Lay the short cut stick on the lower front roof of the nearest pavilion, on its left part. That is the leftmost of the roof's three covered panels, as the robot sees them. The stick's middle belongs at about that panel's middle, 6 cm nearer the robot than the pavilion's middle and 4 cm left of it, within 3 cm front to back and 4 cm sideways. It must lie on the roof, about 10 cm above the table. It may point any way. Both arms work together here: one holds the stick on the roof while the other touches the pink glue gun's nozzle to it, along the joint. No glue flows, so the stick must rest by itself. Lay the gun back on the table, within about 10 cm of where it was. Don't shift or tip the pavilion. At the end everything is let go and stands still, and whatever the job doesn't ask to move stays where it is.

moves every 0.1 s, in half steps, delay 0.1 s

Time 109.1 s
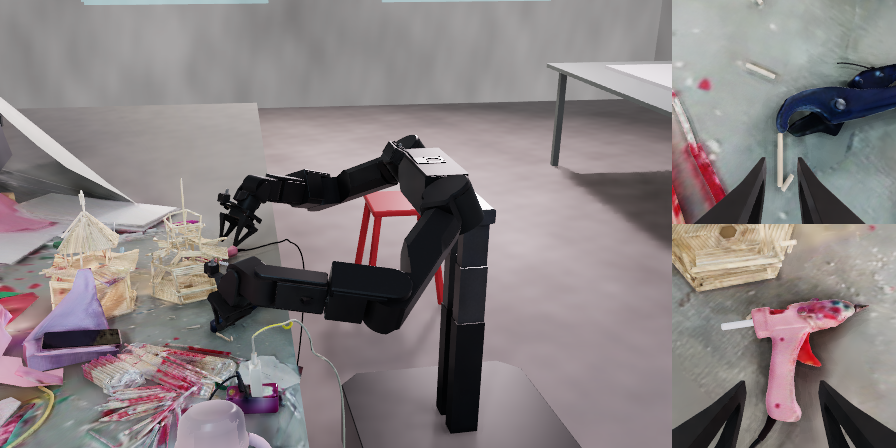C520 R424700756457577452426500567056e487681843 L435703640464586536571499571024e527667610

R496514489 L500512498e498488498
R498516486 L503510492
R498518486 L502506488
R500518486 L504508488
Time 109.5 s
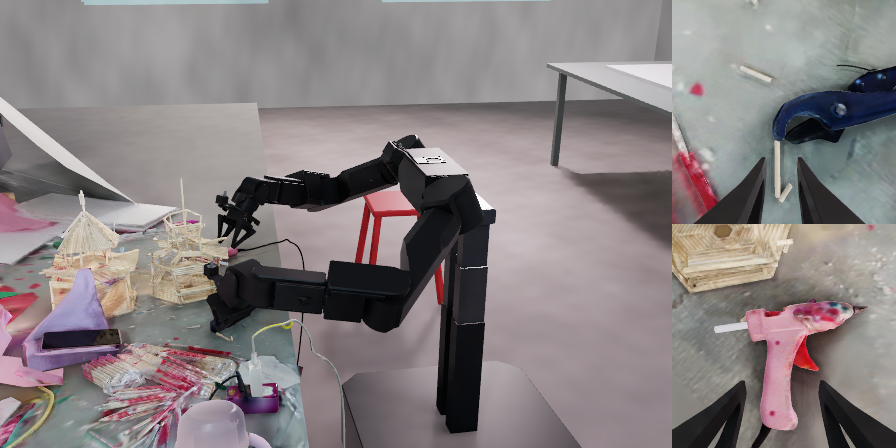C520 R423701756457576452426500567056e487681842 L435705641465586537571499570024e526666610

R502520488 L504510487
R504522488e497504493 L506512489
R504522488 L506514487
R505524493 L506516487
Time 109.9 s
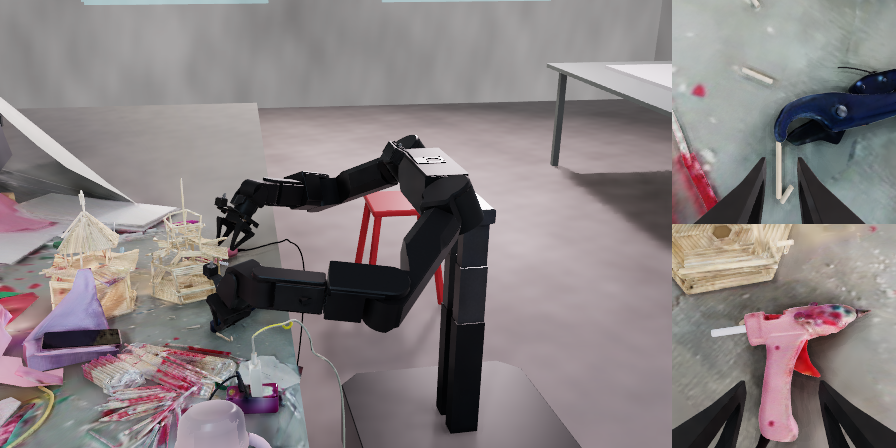C520 R423703754457576452425499566056e487682842 L434705641464586537571499570024e526666610

R503522496 L506518487
R505520495 L506518487
R507524495 L506518489
R507530495 L508520489
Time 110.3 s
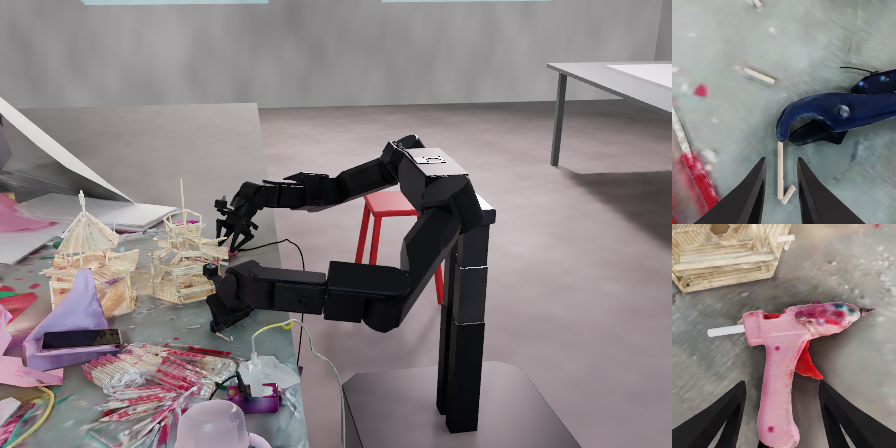C520 R422704754456576452426499567056e487682841 L434705641464586537571500570024e526666610

R507532497 L508520491
R509528497 L508524491
R507520495 L508528491
R507518495 L510532491
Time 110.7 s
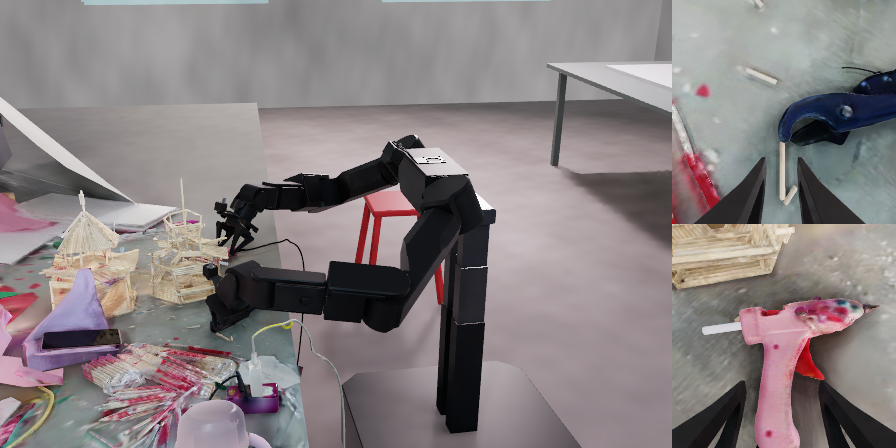C520 R422705754456576452426499567056e487682841 L434705640463585537571500570024e526666610

R507518495 L511536494497500495500
R507518495 L511536494497500495500
R507514493 L509534493
R505506495 L509534493
